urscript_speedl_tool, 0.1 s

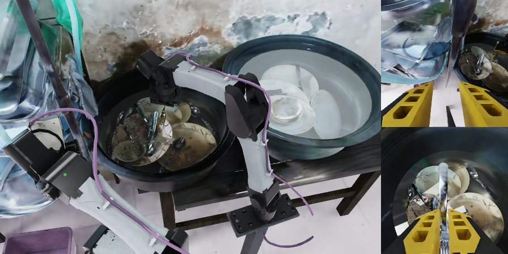R -85 778 790, -9 88 46, 99 14 -9, 9. L -313 634 475, -27 55 79, 94 -2 34, 39. Camera 945, 0 76 65, 100 0 0

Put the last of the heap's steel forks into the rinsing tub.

speedl(in_tool([0.083, 0.119, -0.044, -0.06, 0.00, -0.07]), a=5) # right
rq_move(248) # right
speedl(in_tool([0.000, 0.000, 0.000, 0.00, 0.00, 0.00]), a=5) # left
rq_move(145) # left
